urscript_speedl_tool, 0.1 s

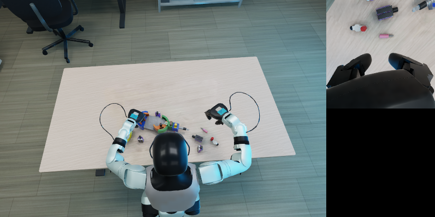R 252 931 424, -1 100 0, -75 0 66, 29, tips -11 63 126, -11 100 124, -47 42 56. L -166 1028 455, 0 100 0, 59 0 81, 28, tips 11 61 126, 12 98 130, 46 40 54. Camera 1105, -2 88 47, 100 2 0

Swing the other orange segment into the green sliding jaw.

speedl(in_tool([0.000, 0.000, 0.000, 0.00, 0.00, 0.00]), a=5) # right
rq_move(164) # right
set_thumb([0.000, 0.000, 0.000]) # right
set_index([0.000, 0.000, 0.000]) # right
set_middle([0.000, 0.000, 0.000]) # right
speedl(in_tool([0.001, 0.005, 0.012, -0.02, 0.02, 0.02]), a=5) # left
rq_move(159) # left
set_thumb([0.000, 0.000, 0.000]) # left
set_index([0.000, 0.000, 0.000]) # left
set_middle([0.000, 0.000, 0.000]) # left
